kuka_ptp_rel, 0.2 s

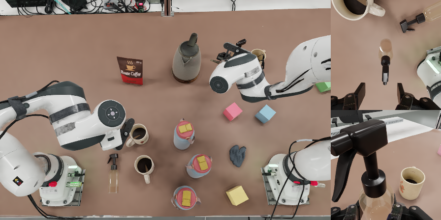R joints 11 5 28 -139 -86 126 137, 510 -315 184, 73 -41 -55, -50 -87 -1, 43. L joints -42 -34 -31 -154 2 105 47, 144 293 239, 16 41 -90, -92 39 1, 54. Camera -89 8 1036, 36 2 -93, -1 -100 -2

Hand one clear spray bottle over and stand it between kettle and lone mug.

R: PTP_REL {A1 -0.55, A2 3.49, A3 -1.59, A4 3.21, A5 -0.55, A6 -1.16, A7 -0.10}
R: GRIP(2.5)
L: PTP_REL {A1 -0.07, A2 0.03, A3 0.03, A4 0.01, A5 0.10, A6 -0.06, A7 0.03}
L: GRIP(55.2)
